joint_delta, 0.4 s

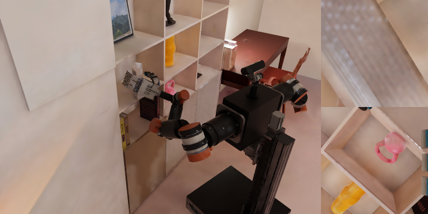R joints 113 -42 29 113 67 -25 30, 483 -345 79, 94 -4 34, -5 -100 4, 70, tips -100 -54 143, -117 -137 144, -92 -157 141, -65 -173 139. L joints -146 -94 -46 80 87 -94 53, 700 351 513, 94 -30 -14, 30 95 0, 88, tips -102 50 143, -126 157 144, -96 170 143, -66 183 140. Torso joints 468. Base. Head 0 35. Camera -687 1270 1396, 65 -51 -56, -62 -79 0

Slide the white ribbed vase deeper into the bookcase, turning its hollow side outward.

R500500500500500500500502t499500500i500501500m500501500r500501500 L480483484421499517449502t500500500i500499500m500500500r500499500
